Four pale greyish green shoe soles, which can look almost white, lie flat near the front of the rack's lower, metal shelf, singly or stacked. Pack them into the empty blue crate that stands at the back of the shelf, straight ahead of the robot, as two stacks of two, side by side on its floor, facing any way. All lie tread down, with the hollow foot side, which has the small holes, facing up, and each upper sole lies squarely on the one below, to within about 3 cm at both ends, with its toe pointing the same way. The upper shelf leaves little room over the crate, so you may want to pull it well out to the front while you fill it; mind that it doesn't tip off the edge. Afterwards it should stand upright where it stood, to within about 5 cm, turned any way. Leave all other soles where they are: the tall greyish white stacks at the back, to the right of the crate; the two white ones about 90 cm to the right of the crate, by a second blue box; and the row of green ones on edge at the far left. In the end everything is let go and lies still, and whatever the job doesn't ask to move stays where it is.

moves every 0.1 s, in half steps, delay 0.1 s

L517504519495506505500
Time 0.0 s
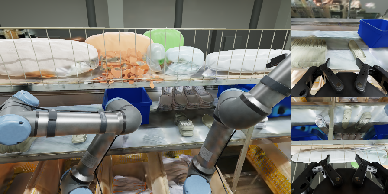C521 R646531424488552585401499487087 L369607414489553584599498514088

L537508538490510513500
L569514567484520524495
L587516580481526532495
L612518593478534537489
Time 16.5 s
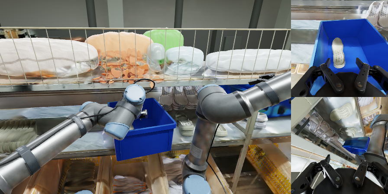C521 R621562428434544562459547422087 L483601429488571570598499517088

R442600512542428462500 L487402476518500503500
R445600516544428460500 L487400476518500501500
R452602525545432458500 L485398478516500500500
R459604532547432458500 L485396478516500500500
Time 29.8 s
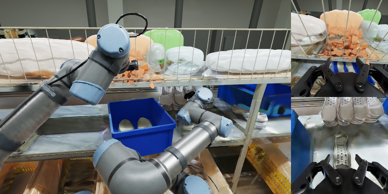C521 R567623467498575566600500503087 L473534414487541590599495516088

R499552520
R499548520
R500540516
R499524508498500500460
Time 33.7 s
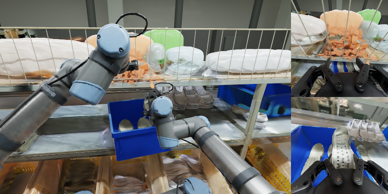C521 R512604446494556582598486517073 L473534414487541590599495516088

R469602546440488509490
R483586536454494507490
R495558518479498503490
R499546508492500501490
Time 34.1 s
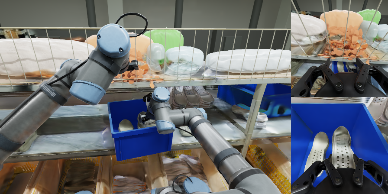C521 R506622453484580558596499527073 L473534414487541590599495516088

R500524500500500500514
R500510500500500500514
R500500500500500500514
R500500500500500500511
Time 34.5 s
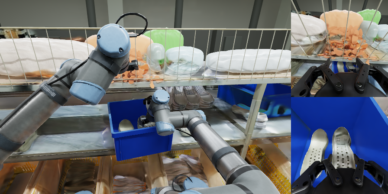C521 R506626454484581557596500527082 L473534414487541590599495516088

hold
hold
hold
R501482494
R504464486
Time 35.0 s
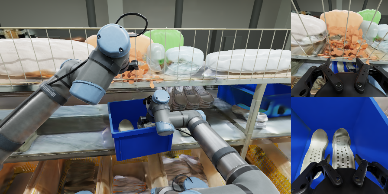C521 R506626454484581557596500527087 L473534414487541590599495516088

R505440477502500500500
R508434471504500499500
R512432473527502496500
R515438478546506491500
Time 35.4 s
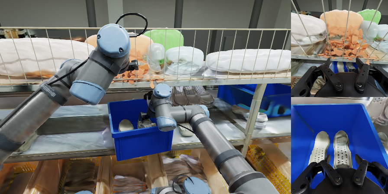C521 R507616450485579559596499527087 L473534414487541590599495516088

R536434487564516491500
R557426494566524494500
R592428506561538499500
R611436514550544501500
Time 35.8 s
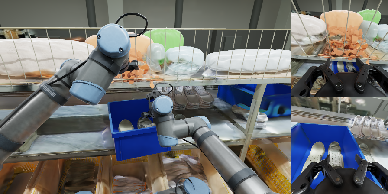C521 R515603448496553585598486513087 L473534414487541590599495516088

R634456524537554510500
R645472530530556513500
R642498535516552516500
R636512540508546515500
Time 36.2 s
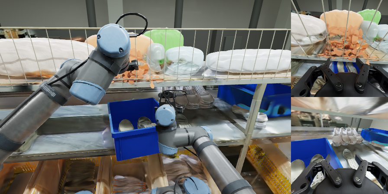C521 R539596452523532592597492478087 L473534414487541590599495516088

R620540548490530515500
R609560555478518513500
R585592553458488508500
R566608548448468507500
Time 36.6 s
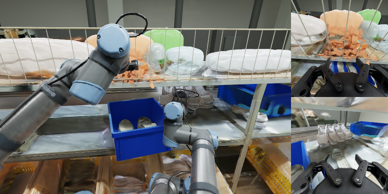C521 R560604461536542584592498462087 L473534414487541590599495516088

R540610528452448509500
R520600515460444512500
R508570501476452513500
R502548498484462510500
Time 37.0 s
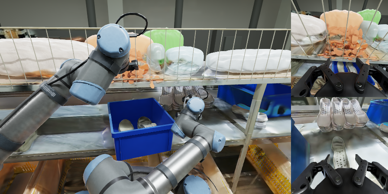C521 R567623466508566575600497492087 L473534414487541590599495516088

R502522498493482505500
R502508500498492502500
hold
hold
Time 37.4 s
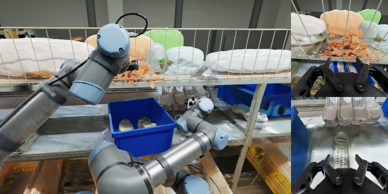C521 R568627466497569572600500504087 L473534414487541590599495516088

hold
hold
R497518504500502500500
R497534508500506500500
R498552514
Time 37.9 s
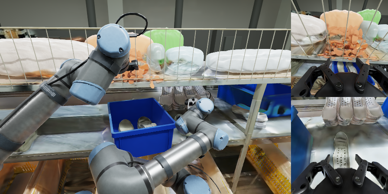C521 R568629466498569572600500503087 L473534414487541590599495516088

R499554518
R499550520
R499544518
R501526510500500502460
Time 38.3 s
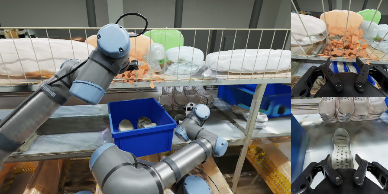C521 R567637469499569572600500502087 L473534414487541590599495516088

R499514504500500502460
R500502500500500500460
R500500500500500500460
R501488494500500500460
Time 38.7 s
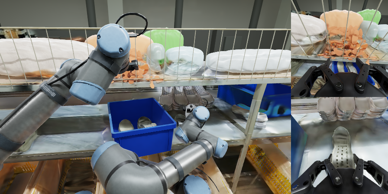C521 R567640470499569572600500502074 L473534414487541590599495516088

R499474490500500500460
R500460486
R500456486
R502460486
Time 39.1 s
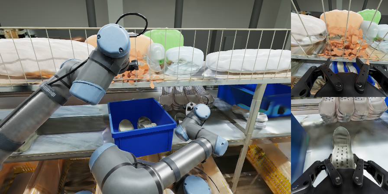C521 R567635468499569572600500502074 L473534414487541590599495516088

R502466488
R501480492
R501490496
hold
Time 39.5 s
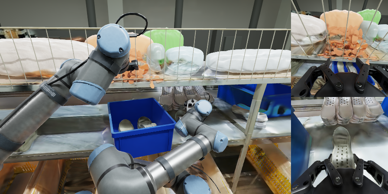C521 R567630466499569572600500502074 L473534414487541590599495516088

hold
hold
R500482498503510490490
R503464496507522481490
R500424484521540471490
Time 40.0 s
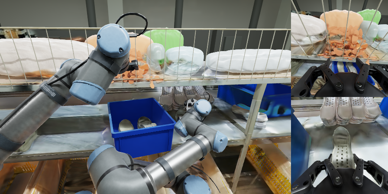C521 R568627466507568573600495496074 L473534414487541590599495516088

R500396474531550466490
R484374455545548468490
R472374445547538473490
R451388436541520480490
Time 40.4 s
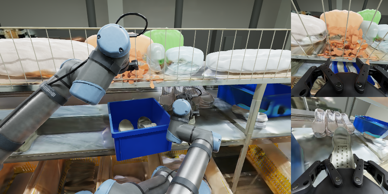C521 R566609461537548579593481468074 L473534414487541590599495516088

R437398436535506483490
R419414446524490487490
R412424455515482492490
R397446469502474498490
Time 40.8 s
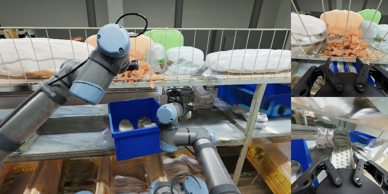C521 R555591450543527586590479462074 L473534414487541590599495516088

R392464476496470501490
R379496484487466504490
R373514485485464508490
R363542486478462511490
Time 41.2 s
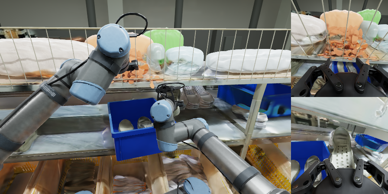C521 R534585445525530592596479480074 L473534414487541590599495516088

R358556487476464513490
R354574490470466512490
R354578492466470511490
R365584496460474508490
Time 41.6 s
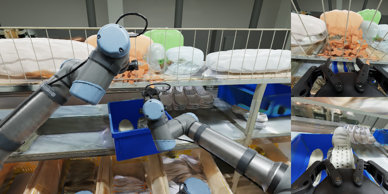C521 R509596443502546589599486505074 L473534414487541590599495516088

R372584501458478508490
R381588509453482505490
R385590513449486505490
R413584513455490503490
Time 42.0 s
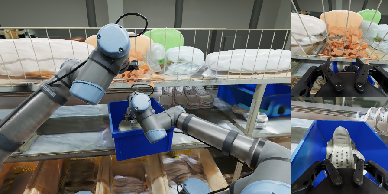C521 R485611443488568572597494522074 L473534414487541590599495516088

R438574511465494503490
R471556506482498501490
R487544504492500499490
R500526502500500500514
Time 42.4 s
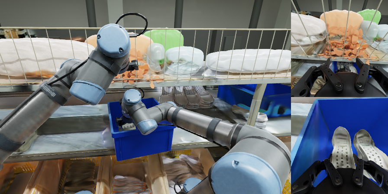C521 R475624445485581557597500526073 L473534414487541590599495516088

R500514500500500500514
R500502500500500500514
R500502500500500500511
hold
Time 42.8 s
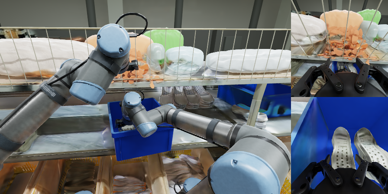C521 R475626445485581557597500526087 L473534414487541590599495516088

hold
hold
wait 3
R503480492
R505460482
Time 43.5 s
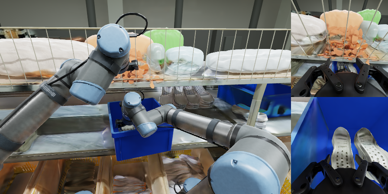C521 R475626445485581557597500526087 L473534414487541590599495516088

R510436471502500498500
R515428464504498499500
R536420447521490493494
R554420433536480487494
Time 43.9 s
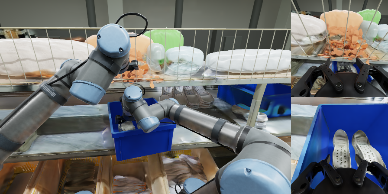C521 R477615440485580559596499527087 L473534414487541590599495516088

R565408417550466473484
R564398412552458463489
R558406410548450450480
R553424413545448444489
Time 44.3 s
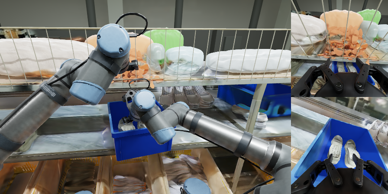C521 R488598425483563576586472543071 L473534414487541590599495516088

R549460418540450435487
R546482424538452433500
R542512433535454428500
R539524439535454428500
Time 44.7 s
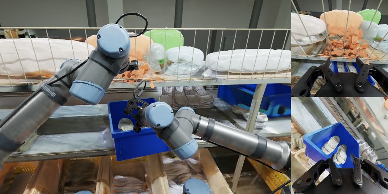C521 R497591411480550584551432553058 L473534414487541590599495516088

R534536448535460430500
R531536454534462436500
R523530467527472451500
R518522476520478462500
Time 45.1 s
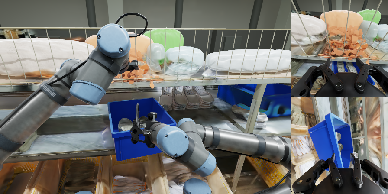C521 R503597402477540588504410542057 L473534414487541590599495516088

R508510489511490481500
R503504494505496491500
hold
hold
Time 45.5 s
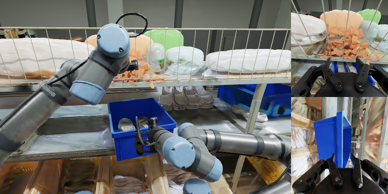C521 R505599399475537589490407536057 L473534414487541590599495516088

hold
hold
R495506518
R489514535498498500500
R484522552
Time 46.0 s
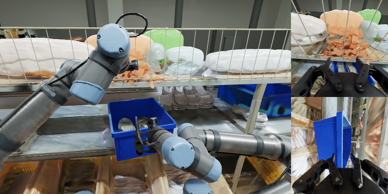C521 R504600401475537590490407536057 L473534414487541590599495516088

R484522554
R486520551
R490518541
R495510523500500500460
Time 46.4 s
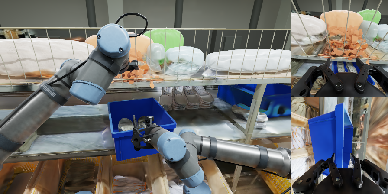C521 R501603410475538589489407536057 L473534414487541590599495516088

R497504510500500500460
R500500500500500500460
R500500500502500500460
R502500500502500502473
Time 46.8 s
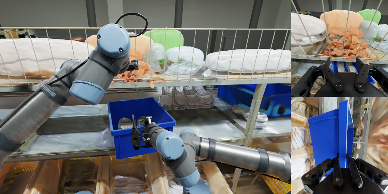C521 R501604412475538589489407536027 L473534414487541590599495516088

R500498500502500502473
R500498500500500502473
hold
R493498519
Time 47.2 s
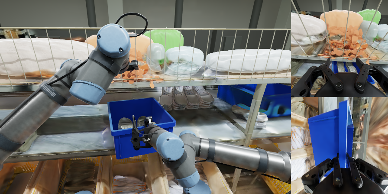C521 R501605412474537589490407536027 L473534414487541590599495516088

R484498538
R474498565500502500490
R468500578500504500490
R466500590
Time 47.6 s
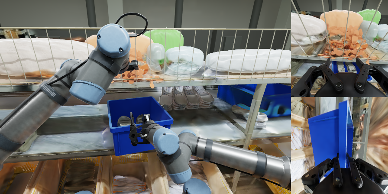C521 R497605420475538589490407536027 L473534414487541590599495516088

R464496592500504500490
R464494592
R464496592500504500490
R464496592
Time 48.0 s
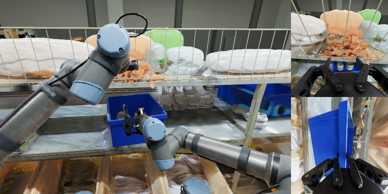C521 R491605436477538590490408537027 L473534414487541590599495516088

R464496592502504500490
R464496592502504500490
R464496592
R464496592500504502490
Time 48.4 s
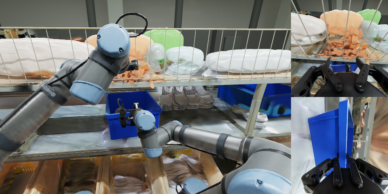C521 R484605453479538590491407537027 L473534414487541590599495516088

R464496592500504502490
R464496592502506500490
R464496592
R464496590502504500490
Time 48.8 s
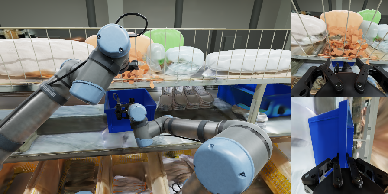C521 R477605471482538591492407537027 L473534414487541590599495516088

R467494584
R474496569
R480496554500502500490
R490496529500502500531
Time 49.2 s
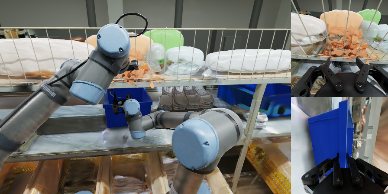C521 R472605483483538591493407537027 L473534414487541590599495516088

R496494512500502500531
R502496500502500500531
R500496500502500502523
R500496500502500502511
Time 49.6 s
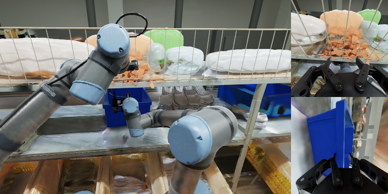C521 R471605486484538591493407537052 L473534414487541590599495516088

hold
hold
hold
R503492482
R506484462
